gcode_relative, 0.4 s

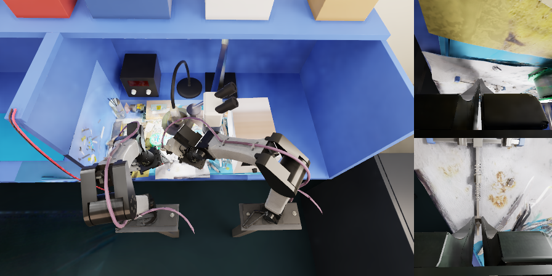R 196 58 20, 13 33 -93, 96 -28 3, 10. L 209 181 12, 8 -26 -96, 95 31 -1, 0. Camera -117 33 852, 46 -3 -89, -2 -100 2

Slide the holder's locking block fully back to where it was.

T1 G91 G1 X4.9 Y14.9 Z0.4 A0.0 B0.0 C0.0 S5.2
